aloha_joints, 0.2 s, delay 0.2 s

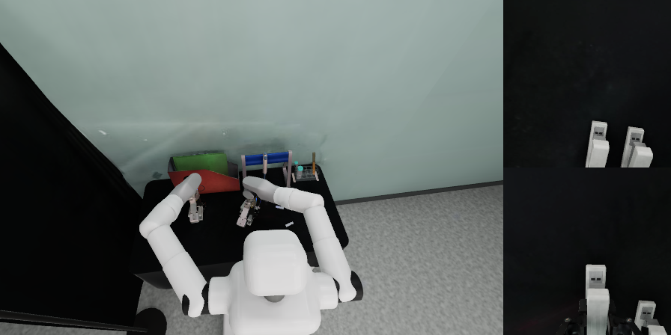R joints 91 -4 -124 -51 22 -14 64, 453 38 65, -8 4 -100, 45 89 0, 20. L joints -96 37 128 -55 26 -57 -34, 518 333 86, 1 0 -100, -14 99 0, 43. Camera -119 52 1247, 62 -3 -79, -7 -100 -2
[-1.677, 0.648, 2.235, -0.961, 0.454, -0.997, -0.586, 0.62, 1.596, -0.062, -2.166, -0.897, 0.384, -0.251, 1.121, 0.29]

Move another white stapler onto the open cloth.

[-1.703, 0.642, 2.261, -1.032, 0.072, -0.741, -0.878, 0.63, 1.628, -0.043, -2.201, -0.959, 0.249, -0.505, 1.062, 0.00]
